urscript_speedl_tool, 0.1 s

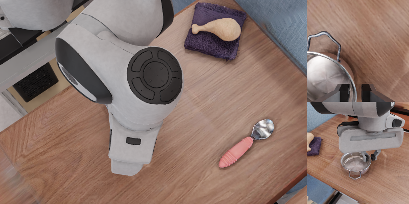R -45 751 227, -17 98 10, -12 8 -99, 15. Camera 780, 0 94 33, 100 0 0

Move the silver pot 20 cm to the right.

speedl(in_tool([0.006, 0.000, 0.002, 0.00, 0.00, 0.00]), a=5)
rq_move(208)
